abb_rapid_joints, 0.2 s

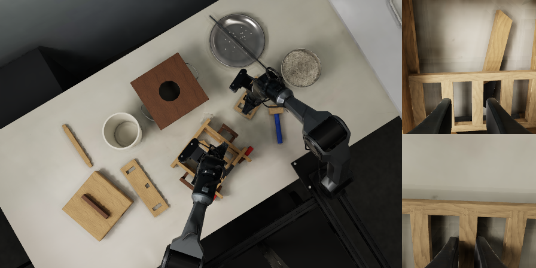R joints 8 118 -72 3 49 -20, 370 -246 16, 2 0 -100, 41 -91 0, 12. L joints -42 109 -80 0 62 -69, 254 8 93, 6 -5 -100, 34 -94 7, 26. Camera 247 52 1331, 8 -5 -100, -52 -86 0
T_ROB_R: MoveAbsJ [8.3,118.3,-72.1,3.4,48.7,-19.7], vmax, fine, tool0;
T_ROB_R: g_MoveTo 11.5;
T_ROB_L: MoveAbsJ [-41.7,108.9,-80.3,0.1,61.6,-69.1], vmax, fine, tool0;
T_ROB_L: g_MoveTo 25.8;

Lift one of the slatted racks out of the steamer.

T_ROB_R: MoveAbsJ [8.2,119.0,-72.0,3.6,48.7,-19.7], vmax, fine, tool0;
T_ROB_R: g_MoveTo 0.0;
T_ROB_L: MoveAbsJ [-43.5,110.1,-81.0,-0.8,62.2,-71.0], vmax, fine, tool0;
T_ROB_L: g_MoveTo 25.3;
